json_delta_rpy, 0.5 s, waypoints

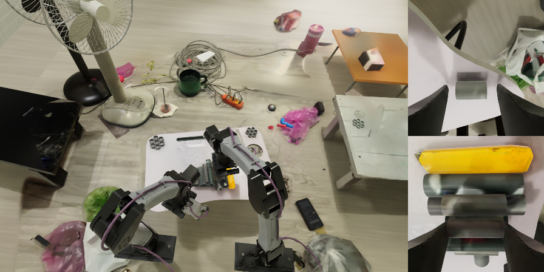R 319 -28 72, 3 -21 -98, -98 -20 1, 63. L 180 155 19, -1 0 -100, -90 43 1, 59. Camera -110 21 985, 55 3 -84, 9 -100 2

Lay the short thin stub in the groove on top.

{"right": {"position": {"x": -1.7, "y": -1.1, "z": 0.5}, "rotation": {"roll": 0.1, "pitch": 0.3, "yaw": 0.0}, "grip": 0.91}, "left": {"position": {"x": 1.4, "y": -0.3, "z": 2.4}, "rotation": {"roll": -0.3, "pitch": -0.8, "yaw": 0.0}, "grip": 0.00}}
